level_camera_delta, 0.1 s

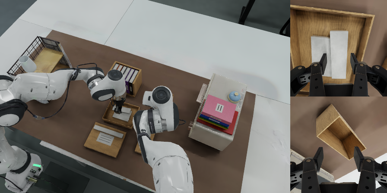R 96 996 516, 10 94 33, -55 -22 80, 55. L -150 1150 582, -1 100 -1, 22 1 98, 51. Camera 1189, 0 87 50, 100 0 0

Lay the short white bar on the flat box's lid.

R500500500500500500501 L503507501501500498501
